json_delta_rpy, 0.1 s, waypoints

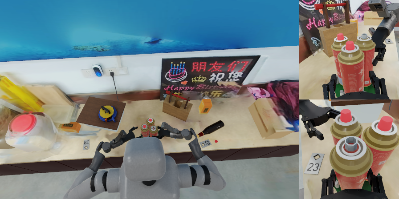R 357 -54 108, 29 86 -42, 95 -32 1, 64. L 354 67 140, 44 -89 -10, -90 -44 -1, 72. Camera -85 -13 1249, 55 -1 -83, -5 -100 -2

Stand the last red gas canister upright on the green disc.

{"right": {"position": {"x": -1.1, "y": -0.2, "z": -1.4}, "rotation": {"roll": -0.3, "pitch": 0.3, "yaw": -0.1}, "grip": 1.00}, "left": {"position": {"x": 0.3, "y": -0.5, "z": 0.3}, "rotation": {"roll": -0.4, "pitch": 0.0, "yaw": -0.2}, "grip": 1.00}}
